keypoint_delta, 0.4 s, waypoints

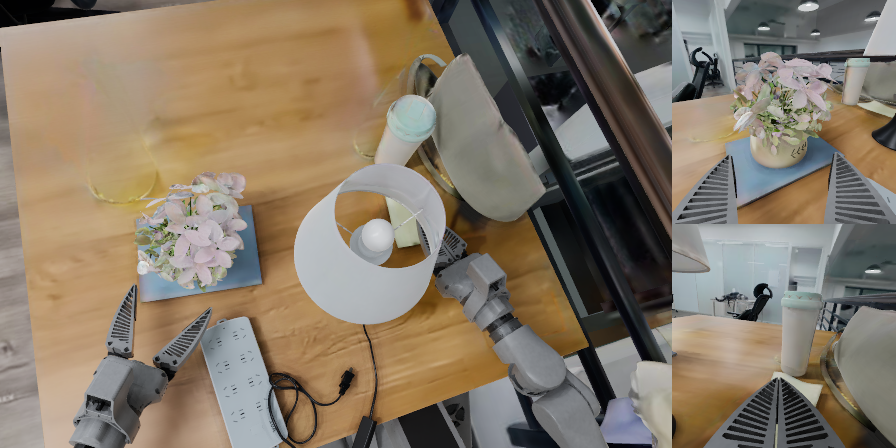R 288 805 319, -45 24 86, 88 -7 48, 0. L -166 798 140, 26 33 91, 96 0 -27, 120. Camera 878, 13 93 35, 99 -14 0

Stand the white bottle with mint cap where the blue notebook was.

R508498534509509502510511500 L500500500
